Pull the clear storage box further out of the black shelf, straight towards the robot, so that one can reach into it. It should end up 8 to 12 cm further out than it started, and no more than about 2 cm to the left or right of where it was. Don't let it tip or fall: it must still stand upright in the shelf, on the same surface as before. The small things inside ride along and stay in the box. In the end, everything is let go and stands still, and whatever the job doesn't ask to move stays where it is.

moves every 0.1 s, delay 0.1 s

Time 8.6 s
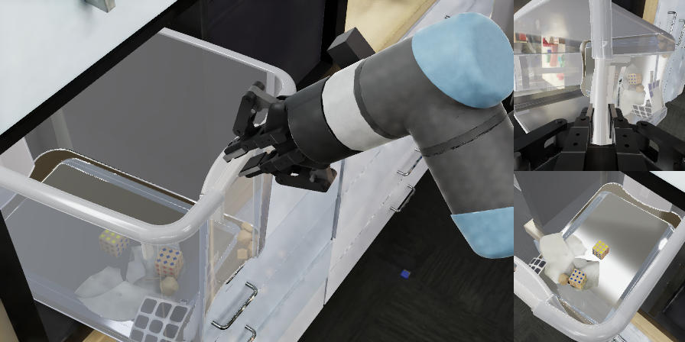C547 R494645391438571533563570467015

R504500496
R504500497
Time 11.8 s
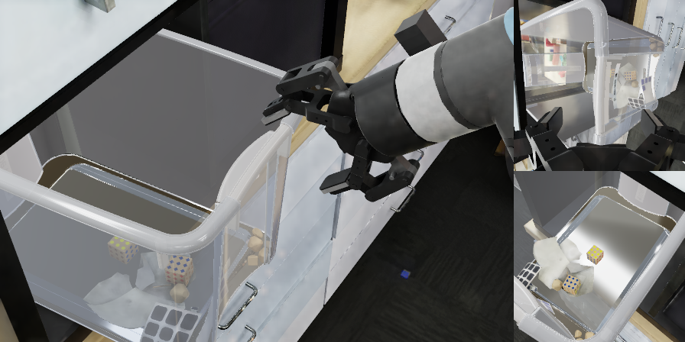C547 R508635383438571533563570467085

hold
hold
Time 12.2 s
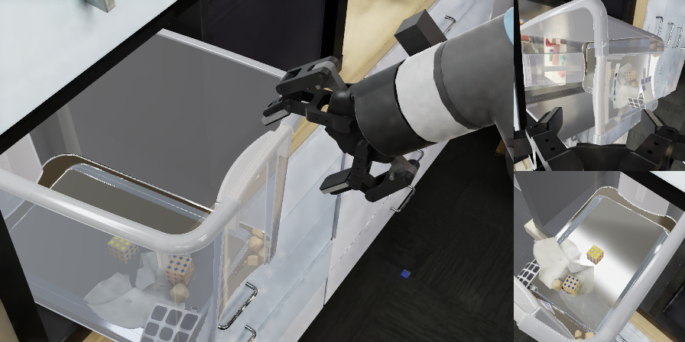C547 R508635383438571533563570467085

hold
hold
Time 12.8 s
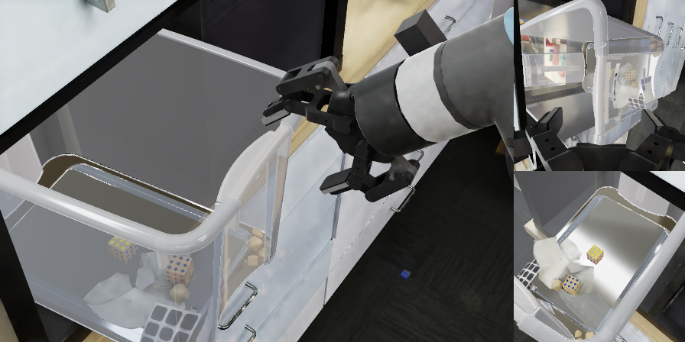C547 R508635383438571533563570467085

done
